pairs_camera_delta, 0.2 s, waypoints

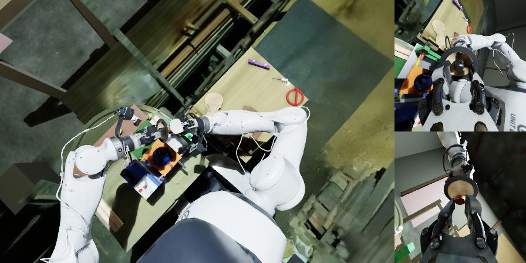R -104 -7 771, -79 15 -59, 50 -39 -77, 22. L -143 2 737, 74 -33 59, 64 5 -77, 39. Camera 1132, 0 -10 -99

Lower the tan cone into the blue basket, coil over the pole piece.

R: position x=+0 y=+0 z=+0 rotation rx=+0.0 ry=+0.0 rz=+0.0 grip=-6 | L: position x=-1 y=+0 z=+1 rotation rx=-0.4 ry=-0.3 rz=+0.0 grip=-7
